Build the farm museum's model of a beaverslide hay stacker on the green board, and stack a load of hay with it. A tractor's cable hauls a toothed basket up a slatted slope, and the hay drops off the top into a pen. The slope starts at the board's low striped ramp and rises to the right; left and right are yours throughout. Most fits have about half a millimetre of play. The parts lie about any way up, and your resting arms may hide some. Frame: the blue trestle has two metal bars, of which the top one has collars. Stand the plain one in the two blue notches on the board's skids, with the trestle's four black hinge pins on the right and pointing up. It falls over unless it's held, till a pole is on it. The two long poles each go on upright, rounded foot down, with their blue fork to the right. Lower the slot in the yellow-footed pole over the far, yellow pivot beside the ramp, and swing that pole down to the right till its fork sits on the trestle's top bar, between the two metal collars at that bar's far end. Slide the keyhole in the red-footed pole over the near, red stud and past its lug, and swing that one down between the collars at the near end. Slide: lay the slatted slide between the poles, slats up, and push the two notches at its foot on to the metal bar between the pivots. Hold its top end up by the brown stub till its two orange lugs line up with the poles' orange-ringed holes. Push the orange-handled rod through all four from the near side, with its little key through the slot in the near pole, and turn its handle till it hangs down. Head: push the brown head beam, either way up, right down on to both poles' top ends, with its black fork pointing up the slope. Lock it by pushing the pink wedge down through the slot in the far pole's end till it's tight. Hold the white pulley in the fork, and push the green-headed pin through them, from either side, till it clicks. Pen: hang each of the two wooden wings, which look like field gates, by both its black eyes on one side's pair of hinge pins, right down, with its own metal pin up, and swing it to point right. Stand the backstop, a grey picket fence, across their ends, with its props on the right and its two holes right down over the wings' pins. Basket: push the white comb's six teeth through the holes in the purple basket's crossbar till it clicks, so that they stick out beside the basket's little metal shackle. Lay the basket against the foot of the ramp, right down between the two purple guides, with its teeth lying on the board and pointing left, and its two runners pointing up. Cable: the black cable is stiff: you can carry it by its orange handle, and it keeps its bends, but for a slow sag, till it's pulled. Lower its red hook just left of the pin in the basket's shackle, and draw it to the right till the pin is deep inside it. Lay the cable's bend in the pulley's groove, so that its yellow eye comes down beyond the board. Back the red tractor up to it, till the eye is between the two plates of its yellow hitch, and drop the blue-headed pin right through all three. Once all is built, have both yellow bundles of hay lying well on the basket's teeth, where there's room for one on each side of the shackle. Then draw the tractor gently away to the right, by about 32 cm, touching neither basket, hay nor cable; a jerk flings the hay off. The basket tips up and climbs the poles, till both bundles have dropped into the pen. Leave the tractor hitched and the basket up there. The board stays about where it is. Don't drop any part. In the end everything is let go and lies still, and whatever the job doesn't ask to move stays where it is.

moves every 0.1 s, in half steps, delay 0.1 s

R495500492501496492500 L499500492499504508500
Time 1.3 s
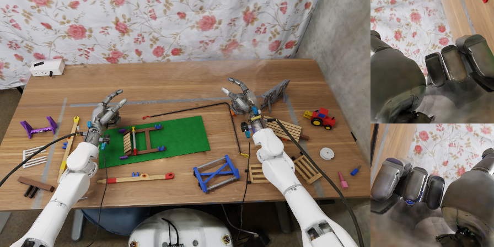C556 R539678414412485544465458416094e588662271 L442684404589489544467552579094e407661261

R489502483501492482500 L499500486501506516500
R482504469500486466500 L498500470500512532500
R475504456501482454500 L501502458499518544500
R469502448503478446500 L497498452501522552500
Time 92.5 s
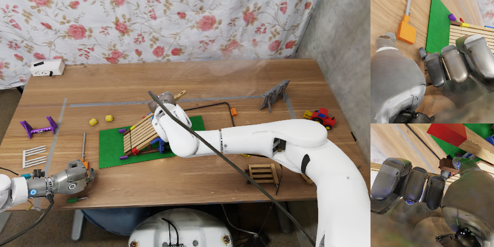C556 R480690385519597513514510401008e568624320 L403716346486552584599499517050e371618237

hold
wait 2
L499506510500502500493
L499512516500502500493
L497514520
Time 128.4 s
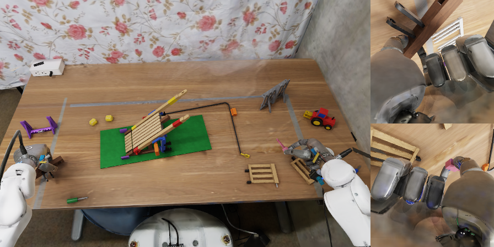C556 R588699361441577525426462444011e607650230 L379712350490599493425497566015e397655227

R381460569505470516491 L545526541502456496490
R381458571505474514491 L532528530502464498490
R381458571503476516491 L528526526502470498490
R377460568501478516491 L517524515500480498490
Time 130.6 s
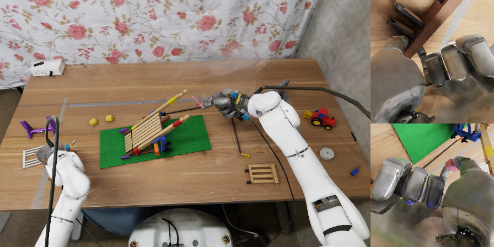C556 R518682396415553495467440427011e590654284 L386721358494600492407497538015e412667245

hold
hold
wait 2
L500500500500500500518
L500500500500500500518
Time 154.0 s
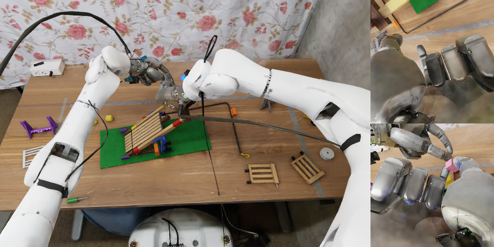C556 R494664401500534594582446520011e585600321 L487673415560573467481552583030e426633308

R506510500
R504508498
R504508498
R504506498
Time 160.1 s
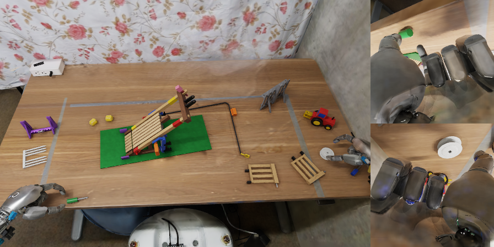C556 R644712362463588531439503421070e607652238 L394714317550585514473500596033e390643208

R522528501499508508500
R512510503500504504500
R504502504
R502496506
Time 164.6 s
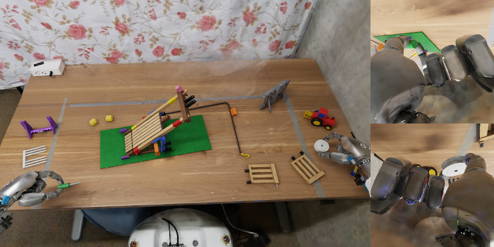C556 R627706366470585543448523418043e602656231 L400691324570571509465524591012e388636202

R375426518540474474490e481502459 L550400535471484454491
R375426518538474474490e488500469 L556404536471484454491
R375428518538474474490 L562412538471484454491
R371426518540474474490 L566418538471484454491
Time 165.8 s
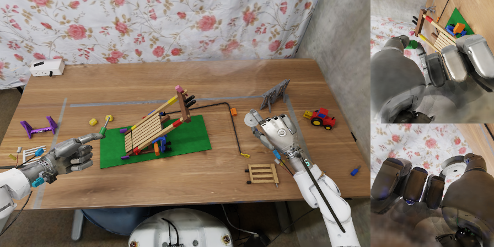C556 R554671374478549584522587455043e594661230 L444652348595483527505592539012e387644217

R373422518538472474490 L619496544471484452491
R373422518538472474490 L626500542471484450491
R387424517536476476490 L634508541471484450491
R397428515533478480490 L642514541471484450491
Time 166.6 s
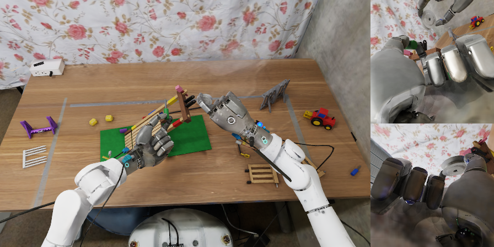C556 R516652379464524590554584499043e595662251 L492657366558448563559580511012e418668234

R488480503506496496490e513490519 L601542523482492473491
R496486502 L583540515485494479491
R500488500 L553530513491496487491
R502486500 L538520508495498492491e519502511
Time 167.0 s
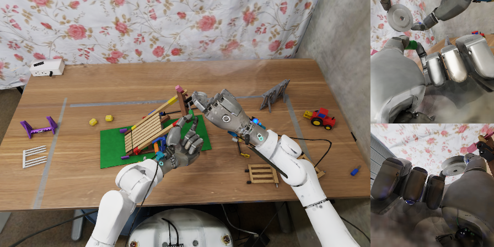C556 R514651379464523590556583502043e596661253 L508664370546447571571570507012e433672236

R502486500 L516510507e503500510
R502486502 L508506503
R502490502 L500504500
R502494500
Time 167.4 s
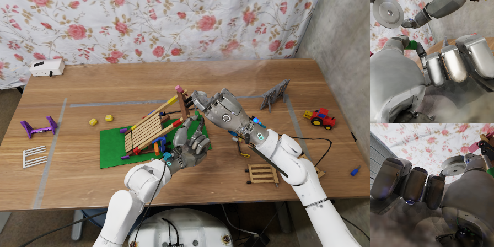C556 R514650380463522590555583502043e596661253 L511665370545447572572569506012e435672237

hold
hold
hold
hold
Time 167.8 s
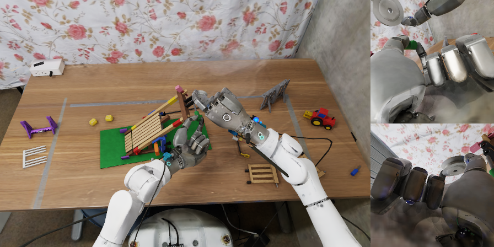C556 R515650379463522590555583503043e596661254 L510666370545447572572569506012e435672237

L500500504498498500491
L499500508
L501498510496498500491
L501500512496496500491
L501498508
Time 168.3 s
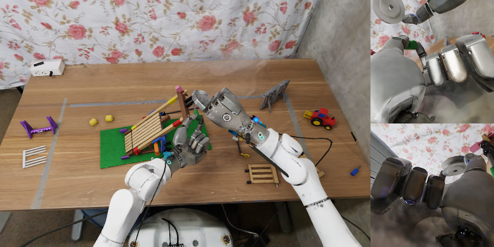C556 R515650379463522590555583503043e596661254 L510666372543449574572570507012e436672238

hold
hold
hold
R503504510498496494490 L500498500
R505508518497492486490 L500498502
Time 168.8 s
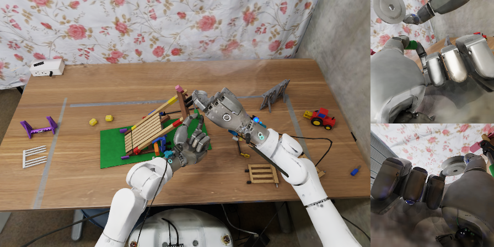C556 R514650379462523590556583503043e598659256 L510666372543449574572570507012e437672238

R512512537496484472490 L500498502
R515514549494478464490 L502496502
R518510555496480464490
R515508549496482468490
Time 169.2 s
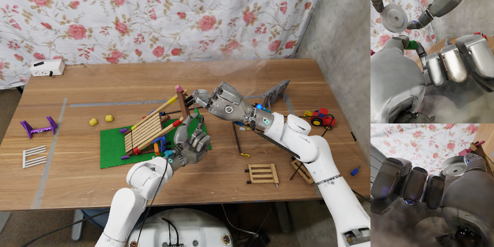C556 R517654387457535583572569508043e603652269 L511665373543449574572569507012e437672238

R508514537496486476490
R502516530497490482490
R493522516499494490490e506476530
R490522505e505486512
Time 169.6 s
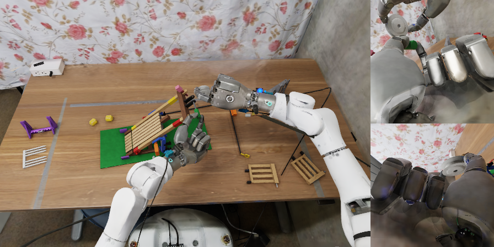C556 R517656392455542579579560513042e604645280 L510665373543449574572569507012e437672239

R494520500
R498512500
R502504502
R502504502
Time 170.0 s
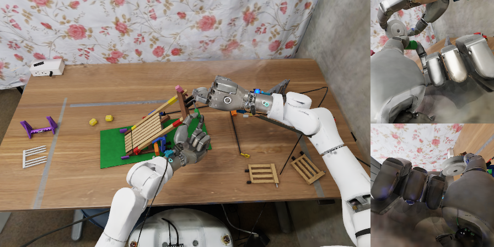C556 R516658392455542579580559513042e605644281 L511665373543449574572569507012e437672239

R502504502
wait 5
R496502500
R494504500
R490504497
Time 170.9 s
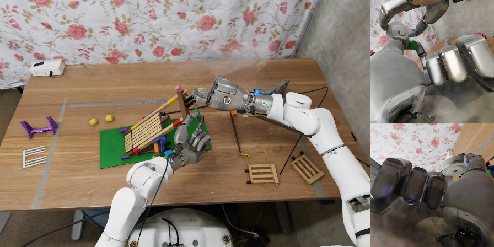C556 R516659392456543579580559513042e605644281 L511665373543449574572569507012e437672239

R488504497
R488506495
R488506495
R486506495498500500490e504496498
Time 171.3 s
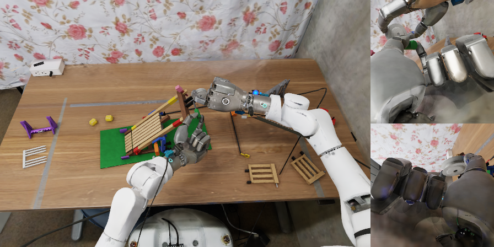C556 R515660392456543579580558513042e605644281 L511665373543449574572569507012e437672239

R486504495e506494498
R488504495
R490504495
R492500495
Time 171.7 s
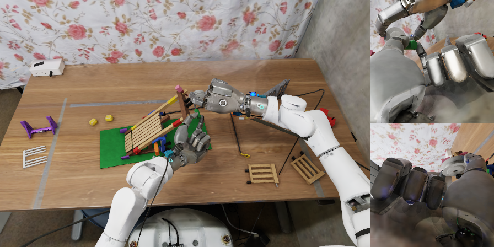C556 R514662391457543579580558512042e605644281 L511665373543449574572569507012e437672239

R494498498
R496498498
R496500498
R496500498
R496500498
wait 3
R496502498
R492504497
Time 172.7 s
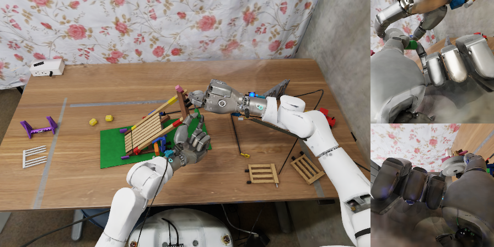C556 R513662391456543579580559512042e605644281 L511665373543449574572569507012e437672239

R490508497
R490508499
R490508499
R492508499
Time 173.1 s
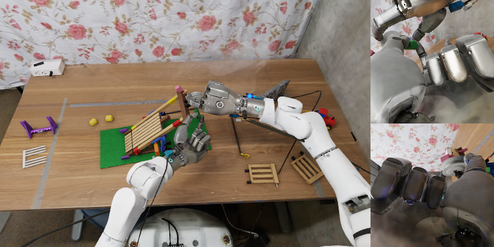C556 R511663391456543579580559513042e604645281 L511665373543449574572569507012e437672239

R492508499
R492508499
R494506500
hold
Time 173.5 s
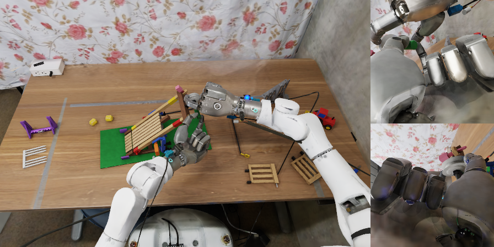C556 R509664390456543579580559513042e603645281 L511665373543449574572569507012e437672239

Re506492500
Re508492501
hold
hold
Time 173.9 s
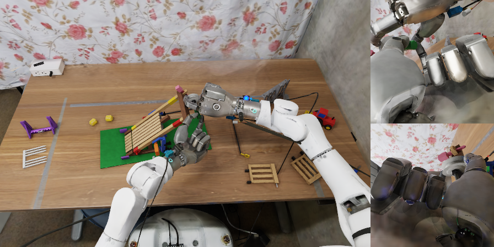C556 R509665390456543579580559512042e604645281 L511665373543449574572569507012e437672239

hold
R502498500
R502498500
L498500502
L498502506
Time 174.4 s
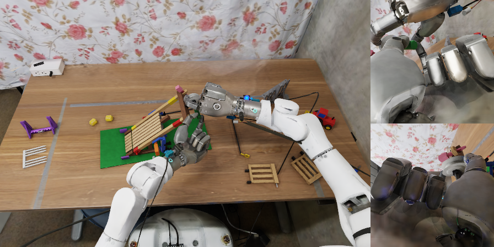C556 R509664390456543579580559512042e604645281 L511665373543449574572569507012e437672239

L497502508
L497502508
L495502510500502500491
L495502510e487500513
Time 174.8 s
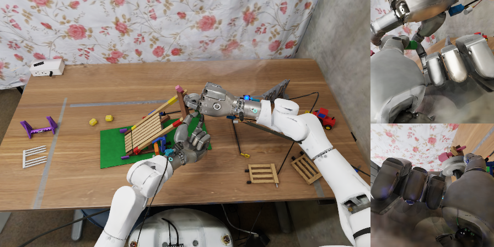C556 R509664390456543579580559512042e604645281 L511665374543449574572569506012e437672240

L493502510
L495502510
L495502508
L495502508
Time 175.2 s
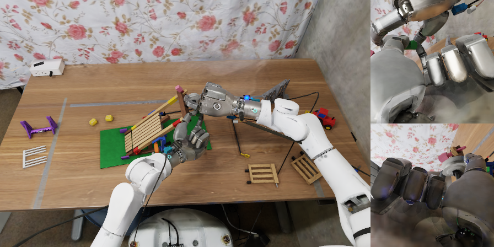C556 R510664391456543579580559512042e604644281 L510665376544449574572570506012e436672242

Re508492501 L496504506
Re508492501 L496502504
hold
hold
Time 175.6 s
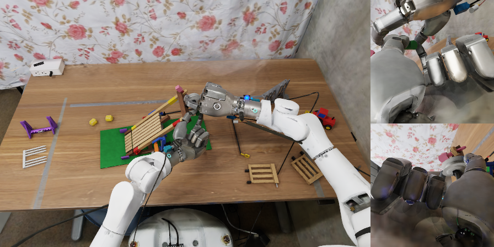C556 R509664390456543579580559512042e605644281 L510665376544449574572569506012e436672243

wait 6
L498502504
L497502508
L497502512
L497502512
L497502512
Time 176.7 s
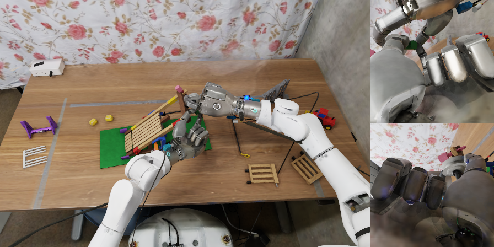C556 R509664390456543579580559512042e605643281 L509665378544449574572570506012e435672244

L497502512
L497502512
L497502512
L497502512
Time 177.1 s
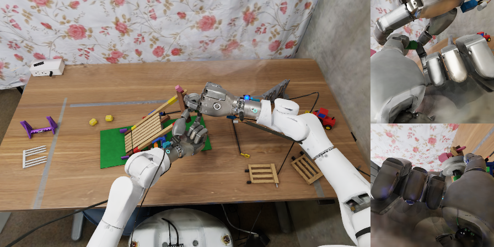C556 R509664390456543579580559512042e605643281 L509665380544449574572570506012e435672246

L497502512e491498515
L499502508e491498511
hold
hold
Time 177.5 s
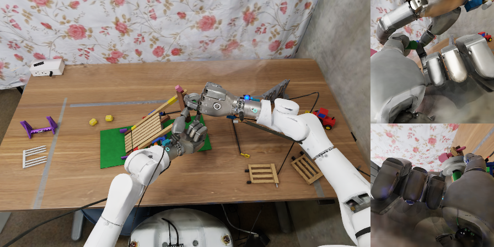C556 R510664391456543579580559512042e605643281 L509665381544449574572569506012e434672248

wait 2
L500502504
R500500500498500500522 L500502504500500500518
R500500500498500500522 L498502504500500500518
R500500498500500500520 L498502502500500500514
R502500504
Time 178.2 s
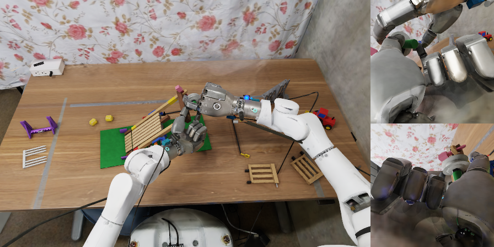C556 R509664390456544578580559512059e605643281 L508666382544449574571570506025e434672248

R504502504
R504502502
R504502502
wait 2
R507494492 L501502488
R511488481 L500506476
R521478461 L499508456
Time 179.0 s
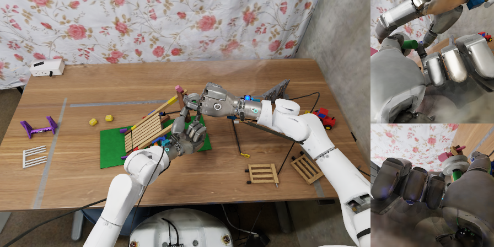C556 R511663389457543579580558512059e607642279 L508666380544448574572569506026e433672245

R527474450 L498504442
R555500447492508499500 L496494432505502518500
R581524451484514499500 L493486427512504535500
R606552449476520496493e555446419 L490480433515506545500
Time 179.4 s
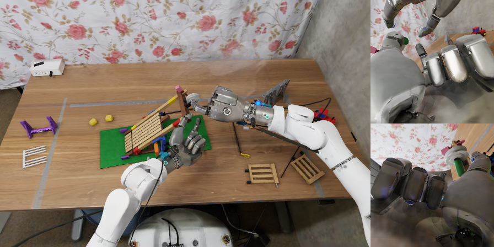C556 R521662380460548578580559505059e615637269 L507666368551452571562578508026e429671238

R615558449474522498493e551440417 L492484437517506551500
R620568448474524496491 L491488445520506555500e444486496
R620568448472524496495 L493492447518508555500e446484503
R620566448472524496494 L491496453518508557500
